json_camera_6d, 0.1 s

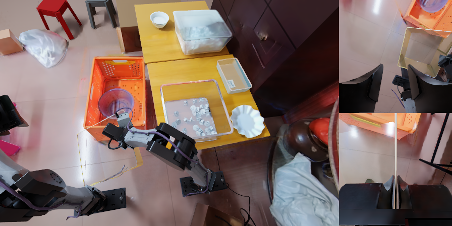R -199 132 895, -13 -9 99, 94 -32 10, 6. L -516 47 560, -28 5 96, 86 -44 27, 54. Camera 844, 8 -42 -90
{"right": {"position": [-0.199, 0.132, 0.895], "rotation": [-0.303, -0.944, -0.131, 0.944, -0.316, 0.098], "gripper": 0.006}, "left": {"position": [-0.516, 0.047, 0.560], "rotation": [-0.436, -0.897, -0.077, 0.856, -0.440, 0.271], "gripper": 0.054}}

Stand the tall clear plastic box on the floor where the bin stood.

{"right": {"position": [-0.178, 0.216, 0.952], "rotation": [0.033, -0.997, -0.064, 0.990, 0.024, 0.138], "gripper": 0.000}, "left": {"position": [-0.516, 0.047, 0.560], "rotation": [-0.436, -0.897, -0.077, 0.856, -0.439, 0.271], "gripper": 0.054}}
